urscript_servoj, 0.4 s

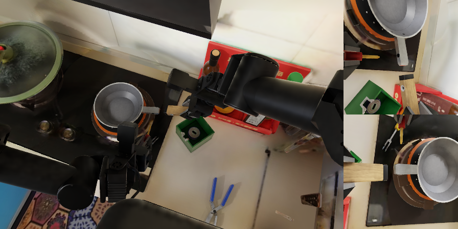R joints 82 -179 -43 -73 -81 16 28, 460 84 156, -4 42 -91, 99 12 1, 30. L joints 142 120 78 -127 76 -21 70, 330 177 117, 72 2 -69, 12 -99 10, 14. Camera 148 22 886, 36 13 -93, 34 -94 0
servoj([1.4237, -3.1290, -0.7589, -1.2794, -1.4101, 0.2816, 0.4896]) # right
rq_move(184) # right
servoj([2.4817, 2.0912, 1.3635, -2.2198, 1.3296, -0.3636, 1.2263]) # left
rq_move(223) # left

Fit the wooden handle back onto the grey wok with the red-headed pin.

servoj([1.4501, -3.1302, -0.8003, -1.2720, -1.3899, 0.3101, 0.4854]) # right
rq_move(255) # right
servoj([2.4809, 2.0894, 1.3635, -2.2195, 1.3302, -0.3645, 1.2256]) # left
rq_move(255) # left
